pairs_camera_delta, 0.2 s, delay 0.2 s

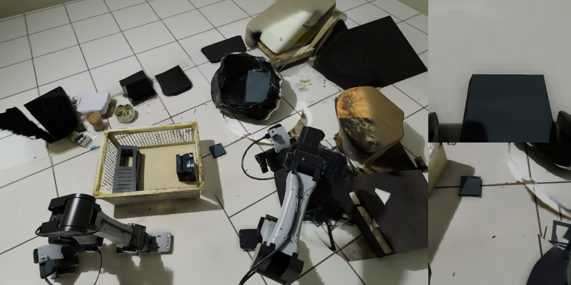R 190 32 818, -31 -15 94, 89 -39 23, 97. L -587 445 865, -75 63 20, -48 -73 49, 88. Camera 972, -2 -55 -84

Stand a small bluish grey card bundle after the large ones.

R: position x=+0 y=+0 z=+0 rotation rx=-0.1 ry=-0.1 rz=+0.0 grip=+1 | L: position x=-2 y=-1 z=+4 rotation rx=+0.3 ry=+1.5 rz=+0.7 grip=-1
